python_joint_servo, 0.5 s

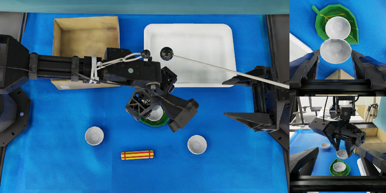R joints 0 -48 82 1 -34 0, 2 -193 219, 2 100 1, 100 -2 -1, 70. L joints 3 26 -9 -1 72 46, 27 -11 94, -1 -1 -100, -74 67 0, 55. Camera -167 5 798, 28 0 -96, 2 -100 0
right.servo_j([0.003, -0.838, 1.437, 0.024, -0.596, -0.003])
right.gripper.move(0.070)
left.servo_j([0.056, 0.456, -0.161, -0.010, 1.262, 0.802])
left.gripper.move(0.055)

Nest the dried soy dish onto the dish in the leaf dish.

right.servo_j([0.005, -0.838, 1.437, 0.026, -0.597, -0.006])
left.servo_j([0.057, 0.456, -0.146, -0.009, 1.257, 0.792])
left.gripper.move(0.015)
